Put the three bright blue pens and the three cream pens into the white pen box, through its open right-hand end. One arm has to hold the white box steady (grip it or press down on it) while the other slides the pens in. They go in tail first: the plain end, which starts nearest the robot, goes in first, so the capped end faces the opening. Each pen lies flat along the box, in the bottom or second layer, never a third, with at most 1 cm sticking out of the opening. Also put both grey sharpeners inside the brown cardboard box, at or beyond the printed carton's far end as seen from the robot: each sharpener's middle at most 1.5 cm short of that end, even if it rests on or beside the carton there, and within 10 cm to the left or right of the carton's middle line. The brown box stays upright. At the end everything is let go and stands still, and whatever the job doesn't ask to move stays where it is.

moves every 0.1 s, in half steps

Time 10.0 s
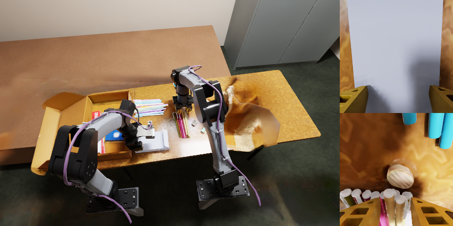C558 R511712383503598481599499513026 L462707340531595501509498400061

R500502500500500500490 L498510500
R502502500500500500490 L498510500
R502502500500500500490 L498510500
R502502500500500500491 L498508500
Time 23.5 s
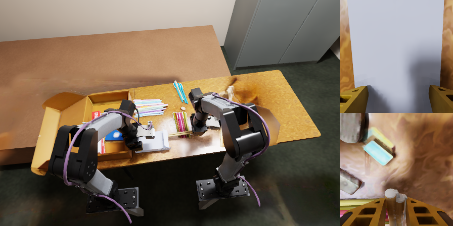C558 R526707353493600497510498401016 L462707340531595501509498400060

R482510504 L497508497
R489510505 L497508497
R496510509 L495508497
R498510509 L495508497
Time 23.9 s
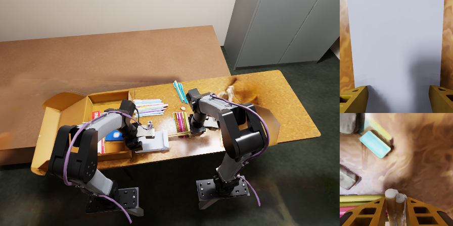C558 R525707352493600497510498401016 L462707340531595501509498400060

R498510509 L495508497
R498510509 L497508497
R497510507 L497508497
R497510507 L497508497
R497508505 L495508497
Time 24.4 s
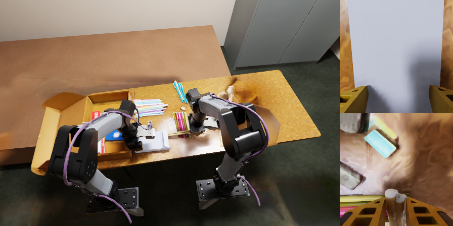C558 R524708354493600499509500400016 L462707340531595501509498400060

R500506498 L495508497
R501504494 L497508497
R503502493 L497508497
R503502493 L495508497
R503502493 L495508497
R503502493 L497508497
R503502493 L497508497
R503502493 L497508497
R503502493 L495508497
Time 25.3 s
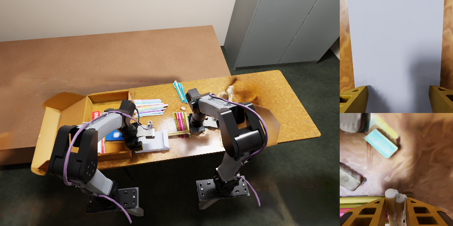C558 R524708354493600499509500400016 L462707340531595501509498400060

R501500496 L497508497
R501500496 L497508497
L497508497
L497508497
L497508497
L495508497
L495508497
L497508497
L497508497
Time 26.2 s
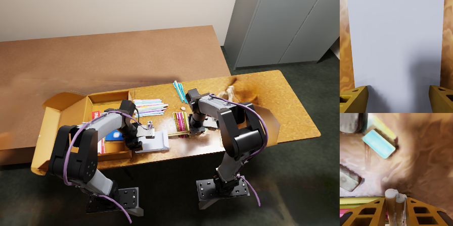C558 R524708353493600498509499400016 L462707340531595501509498400060

L495508497
L495508497
L497508497
R479500499 L497508497
R458500497 L495508497
R440500497 L495508497
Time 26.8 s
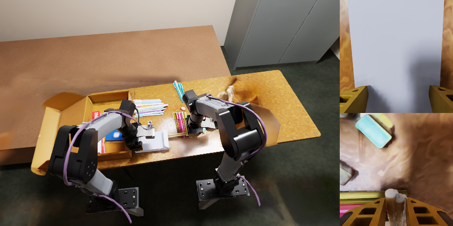C558 R521709351494600497512497401016 L462707340531595501509498400060

R433498505 L495508497
R432492516504508501500 L495508497
R429488522506510501500 L497508497
R431492522505510505500 L497508497
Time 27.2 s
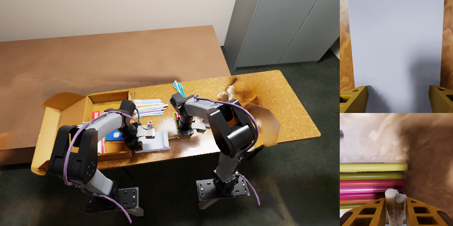C558 R510710350494600495514496401016 L462707340531595501509498400060

R437498520504508509500 L497508497
R455498520504508509500 L495508497
R456496524505506511500 L495508497
R451494530507504513500 L497508497
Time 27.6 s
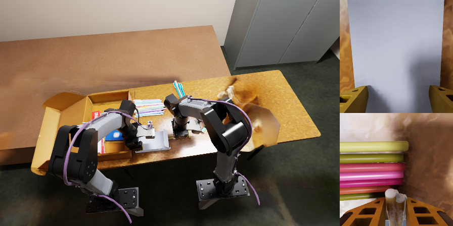C558 R505711349494600493514494401016 L462707340531595501509498400060

R447494530509502514500 L497508497
R456492531509502512500 L495508497
R460490530509502512500 L495508497
R460490532509502512500 L497508497
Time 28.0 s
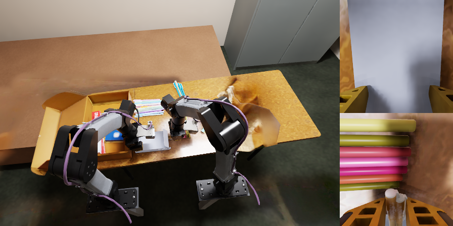C558 R502712349492599492515494401016 L462707340531595501509498400060

R458492532509502512500 L497508497
R458492530509502512500 L495508497
R456492531509500512500 L495508497
R462490531511502512500 L495508497
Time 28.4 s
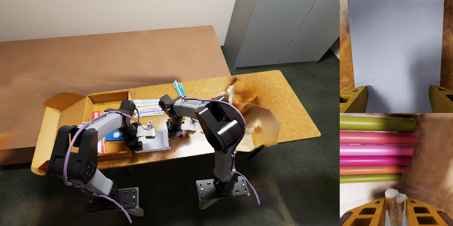C558 R499713349491599492517494402016 L462707340531595501509498400060

R468488532510502510500 L497508497
R474488530510504510500 L495508497
R474488530508504508500 L497508497
R476488530508504508500 L495508497
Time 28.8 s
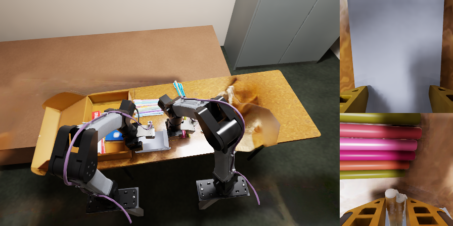C558 R498712350490599493518494402016 L462707340531595501509498400060

R476488530508504508514 L495508497
R481492523508504508511 L497508497
R489496515505504505507 L497508497
R494498508 L495508497
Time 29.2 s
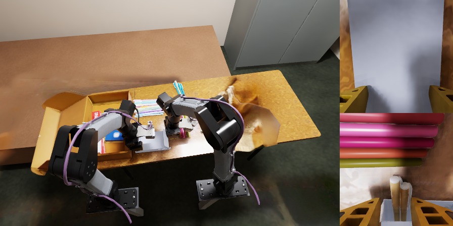C558 R495711353487599496516498401027 L462707340531595501509498400060

R497498503 L495508497
R498500502 L497508497
L497508497
L495508497
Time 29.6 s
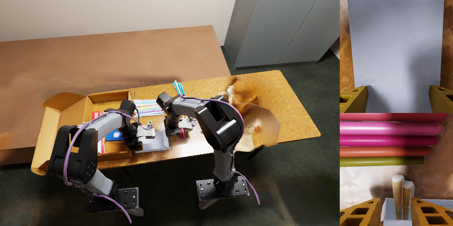C558 R495711353486599496516499401027 L462707340531595501509498400060

L495508497
L497508497
L497508497
L495508497
L495508497
L497508497
L497508497
L495508497
L495508497
L495508497
L497508497
R509478504500498500495 L497508497
R518458506500498500495 L495508497
R524452517502482498492 L495508497
R532452522503468495495 L495508497
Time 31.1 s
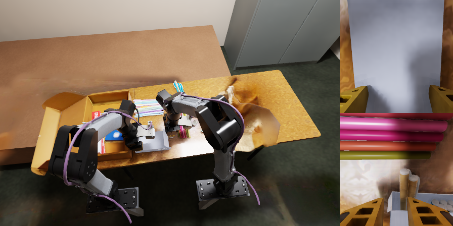C558 R495708356486599497519500402019 L462707340531595501509498400060

R538456530505456493500 L495508497
R540464532506448490500 L497508497
R544474533506442488500 L497508497
R549484536503440485500 L497508497
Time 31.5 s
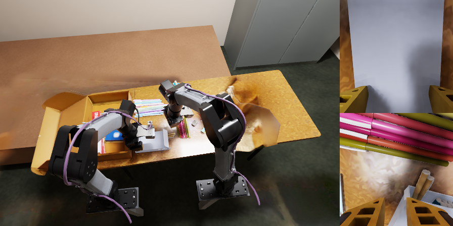C558 R496701363485599500540506409018 L462707340531595501509498400060

R554494539504440483500 L495508497
R554496541504440483500 L495508497
R551498536506438482500 L495508497
R548500532506438482500 L497508497
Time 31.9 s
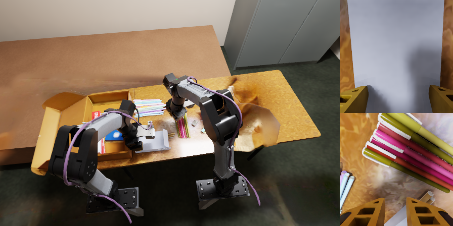C558 R500700371488599500563508423018 L462707340531595501509498400060

R546502531506438482500 L495508497
R546502531506440482500 L495508497
R545504537507440484500 L497508497
R546504539509440484500 L495508497
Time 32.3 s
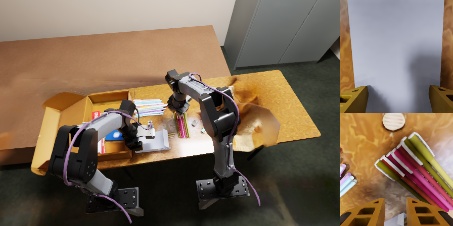C558 R502701376491600502582509444018 L462707340531595501509498400060

R546504541509440484500 L495508497
R547504543509440484500 L497508497
R545504545509440484500 L497508497
R545504545509440484500 L495508497
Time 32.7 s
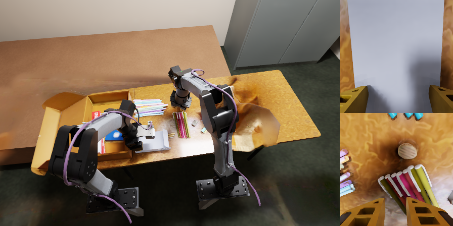C558 R506701383492600505594509468018 L462707340531595501509498400060

R547506545509440484500 L495508497
R545506543509440484500 L495508497
R538504530505456487500 L497508497
R535502529505460487500 L497508497
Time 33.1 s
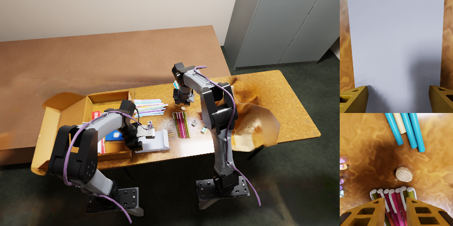C558 R509702389494599508600507493018 L462707340531595501509498400060

R532502525506464488500 L495508497
R533502527506466488500 L495508497
R532504522504472489500 L495508497
R530502522506474488500 L495508497
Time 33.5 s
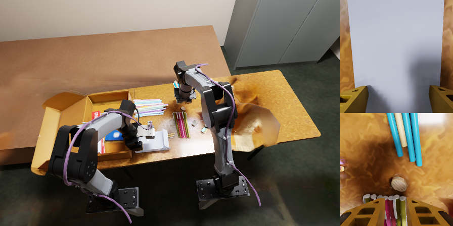C558 R511702392494599509600505508018 L462707340531595501509498400060

R529502520504476491500 L497508497
R528502522504476491500 L497508497
R529502526506478490500 L495508497
R527502519504484491500 L495508497
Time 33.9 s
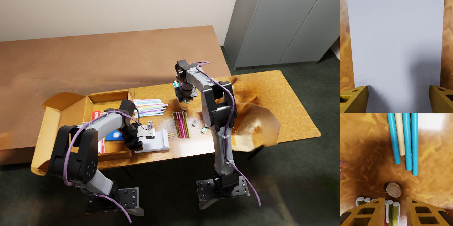C558 R512702394494599510598504518018 L462707340531595501509498400060

R523502511502488491500 L495508497
R521500510503494493500 L497508497
R521500510503496493500 L495508497
R520502508503498493500 L495508497
